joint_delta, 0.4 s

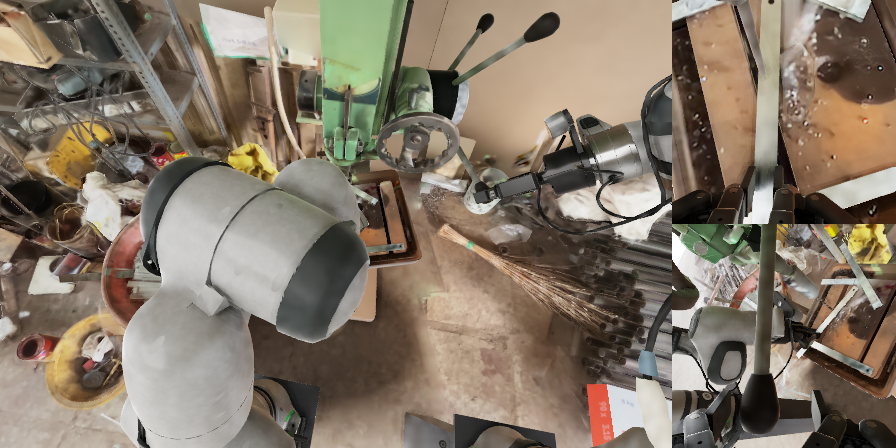R joints 52 -11 -52 -127 43 107 -56, 466 -106 386, -12 76 -64, 58 -47 -67, 71. L joints -17 25 -5 -148 -39 192 20, 471 181 33, 30 -1 -96, -4 -100 0, 20. Camera 98 120 916, 44 8 -90, 17 -98 0

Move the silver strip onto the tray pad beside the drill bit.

R500498501499498500503499 L511483486486499513501480
